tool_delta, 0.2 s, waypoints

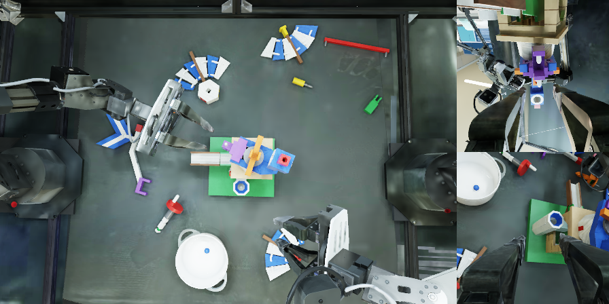R 81 491 -93, -72 66 21, -6 -36 93, 33. L -54 525 78, 92 3 -39, 39 0 92, 28. Camera 694, -2 100 9, 100 2 0

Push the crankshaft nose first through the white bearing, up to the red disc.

R511484502503497491501 L500500500500500500501
